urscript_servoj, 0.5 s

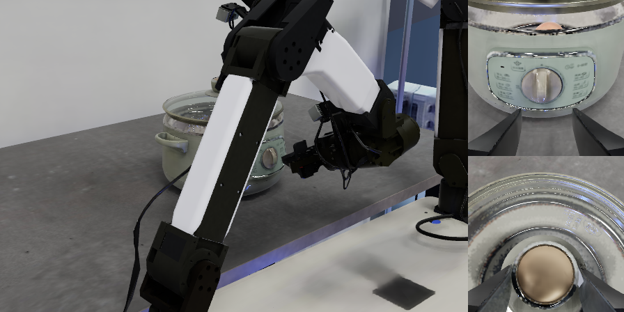R joints 32 92 85 -41 1 0, 383 -74 204, 54 33 -78, 51 -86 -1, 45. L joints -87 121 82 -42 -72 -82, 197 -85 101, 94 4 -34, 4 -100 1, 37. Camera -471 596 457, 73 -59 -35, -63 -78 0
servoj([0.5602, 1.6069, 1.4827, -0.7147, 0.0128, -0.0007]) # right
rq_move(125) # right
servoj([-1.5098, 2.1079, 1.4296, -0.7350, -1.2596, -1.4275]) # left
rq_move(149) # left

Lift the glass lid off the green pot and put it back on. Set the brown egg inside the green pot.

servoj([0.5630, 1.6048, 1.4196, -0.6409, 0.0261, 0.0051]) # right
rq_move(255) # right
servoj([-1.5129, 2.1073, 1.4208, -0.7467, -1.2797, -1.4313]) # left
rq_move(151) # left
